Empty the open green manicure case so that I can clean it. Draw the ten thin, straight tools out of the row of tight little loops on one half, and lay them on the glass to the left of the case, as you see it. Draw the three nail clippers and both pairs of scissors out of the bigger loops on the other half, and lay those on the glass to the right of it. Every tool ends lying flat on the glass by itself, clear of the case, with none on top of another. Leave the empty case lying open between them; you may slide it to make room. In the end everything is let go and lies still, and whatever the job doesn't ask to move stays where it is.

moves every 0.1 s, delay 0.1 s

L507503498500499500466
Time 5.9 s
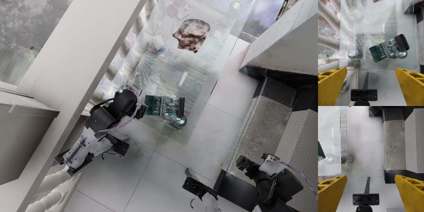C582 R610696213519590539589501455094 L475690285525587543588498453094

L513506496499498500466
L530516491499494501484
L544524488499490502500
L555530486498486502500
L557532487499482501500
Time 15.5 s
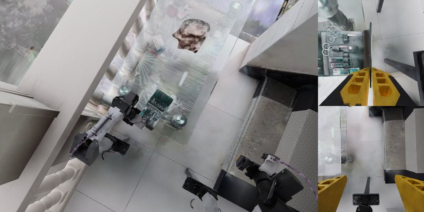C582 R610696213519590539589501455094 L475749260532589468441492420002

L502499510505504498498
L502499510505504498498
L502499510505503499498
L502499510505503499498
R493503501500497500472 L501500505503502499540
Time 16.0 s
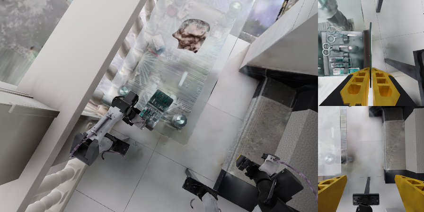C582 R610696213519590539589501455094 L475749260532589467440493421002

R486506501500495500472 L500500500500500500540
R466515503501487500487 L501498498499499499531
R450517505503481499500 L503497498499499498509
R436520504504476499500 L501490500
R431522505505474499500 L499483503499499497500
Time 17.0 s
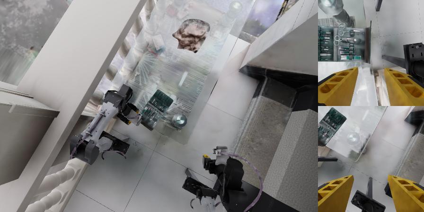C582 R569715218494589546600502509067 L469737265529590468442490419049

R435528502502478501500 L528481523502474504500
R435529502502478500500 L537486525500463507500
R435529503502478500500 L543487526500456509500
R435531508500479500500 L544486526499451509500
R436531510499479499500 L543486526499449510500
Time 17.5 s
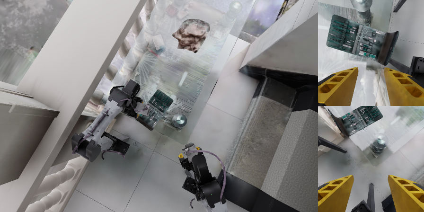C582 R542725220477586545591502542067 L478732276529594482467492406049

R441527514499481499500 L542487527500448510500
R445524516500483499500 L542487528501447510500
R448516522501484499500 L541487528502448509500
R447507527502484501500 L539487528502449509500
R445499534504485502500 L530489520502459507500
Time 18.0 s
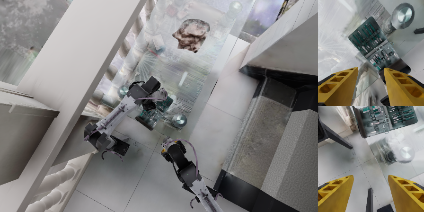C582 R517740227469589535577501564067 L496730290517598501532495405049

R444498535503485503500 L523491514502468504500
R443499535503485503500 L513491506502479501500
R444499535503485503500 L509491502502488499500
R453497528503487504500 L506491498501494499500
R462495520503489504500 L507492497501497498500
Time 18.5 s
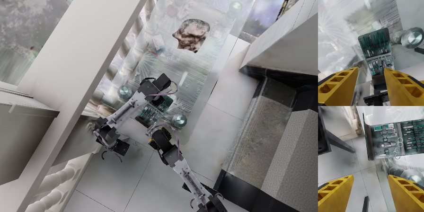C582 R499744241465589531567501574067 L501729296510599507560500420049

R475492510502492503500 L508493497
R482491505502494503500 L507493496
R487491501502495503500 L507494495
R489492500501496503500 L507493495
R490493500501496502500 L507494495
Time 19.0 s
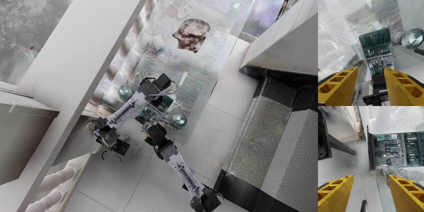C582 R492745246462588530562500578067 L500729296509599507562500422049

R490493500501496502500 L507493495
R490493500501497502500 L507494495
R490493500501497503500 L507493495
R490493500501497503500 L507494495
R490493500501497502500 L507494495
R490493500501497502500 L507494495
R490493500501497502500 L507493495
R490493500501497502500 L507493495
R490493500501497502500 L506494496
R492494500501497502500 L505494497
R495497500 L505494497
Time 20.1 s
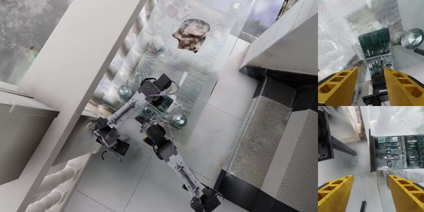C582 R491743246461587530561500579067 L501729296509599507562500422049

R497499500 L505494497
L505494497
L505494497
L505494497
L504494497
L503495498
